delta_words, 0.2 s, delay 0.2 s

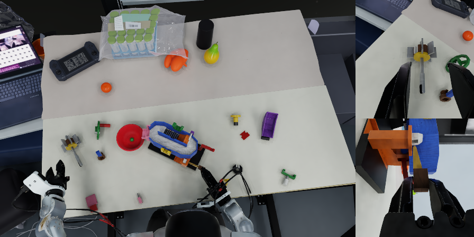R 83 938 165, -55 1 84, -1 -100 1, 16. L -401 866 166, -30 47 83, 78 -38 49, 37. Camera 1021, -1 93 36, 100 1 0

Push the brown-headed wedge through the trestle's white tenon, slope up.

R left 12 away 6 tipaway 0 close 16 L close 1
